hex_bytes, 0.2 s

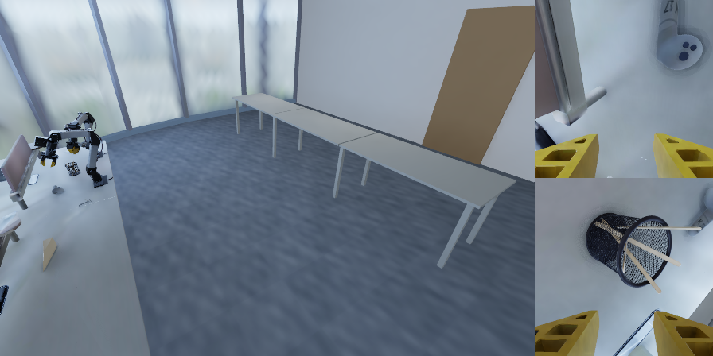R -1765 958 2087, 5 80 -60, 6 -60 -80, 34. L -1662 879 1689, -40 88 -26, 75 47 47, 33. Camera 1129, 0 51 86, 100 0 0

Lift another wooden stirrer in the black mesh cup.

7F9802847800800800A317F37F78137FE7F57FEA61
